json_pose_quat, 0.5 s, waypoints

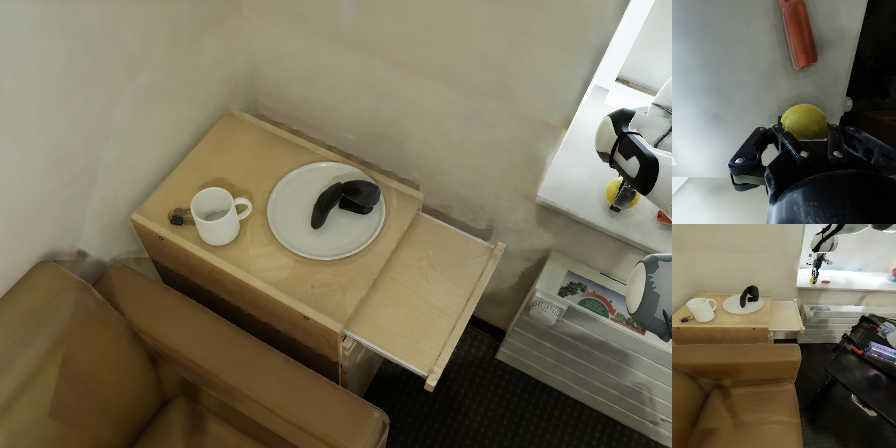R 711 -331 55, 0 0 -100, -77 64 0, 63. Camera 41 392 1163, 53 -7 -84, -16 -99 -1
{"arm": {"position": [0.711, -0.331, 0.055], "rotation": [0.001, 0.427, -0.904, 0.000], "gripper": 0.063}}

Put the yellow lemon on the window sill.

{"arm": {"position": [0.711, -0.330, 0.054], "gripper": 0.089}}
